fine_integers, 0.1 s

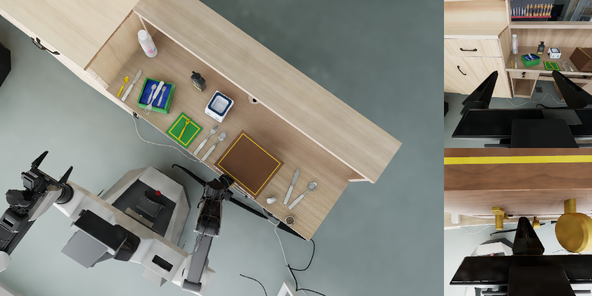R 393 -253 32, 68 -11 -72, -15 -99 1, 0. L 126 327 284, 100 0 -9, 0 -100 -1, 105. Camera 355 -239 1499, 10 6 -99, 51 -86 0
39266,-25257,3195,28507,-2040,11465,0,12635,32714,28443,-23211,110,-21156,10500

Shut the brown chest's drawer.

37864,-24485,5283,28982,-2555,12075,1700,12635,32714,28444,-23211,110,-21156,10500
